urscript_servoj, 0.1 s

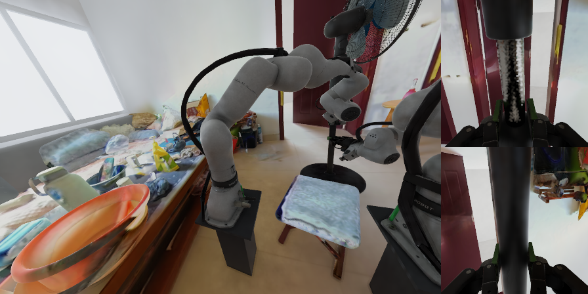R joints -45 64 36 -114 126 122 -11, 686 -232 413, 88 48 -2, -48 88 -1, 37. L joints -58 47 17 -81 115 133 40, 704 -228 655, 100 -6 -2, 6 100 -1, 37. Camera -436 49 883, 81 45 -39, 40 -89 -20
servoj([-0.7913, 1.1098, 0.6369, -1.9935, 2.2024, 2.1240, -0.1957]) # right
rq_move(151) # right
servoj([-1.0127, 0.8210, 0.2923, -1.4170, 2.0077, 2.3225, 0.6901]) # left
rq_move(152) # left

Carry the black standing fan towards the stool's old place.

servoj([-0.7404, 1.0612, 0.6773, -1.9287, 1.9501, 2.1227, 0.0342]) # right
rq_move(254) # right
servoj([-1.0584, 0.7058, 0.3289, -1.5425, 1.8473, 2.0889, 0.7913]) # left
rq_move(254) # left
